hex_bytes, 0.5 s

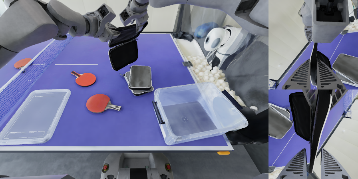R 6 243 725, -8 66 74, -56 -65 51, 49. L -94 239 635, 36 40 84, 57 62 -54, 18. Base. Head 0 48. Camera 650, 0 75 66, 100 0 0

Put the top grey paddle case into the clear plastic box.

80A85254C80182F80094C7FD802805800800800FFF800800800800800
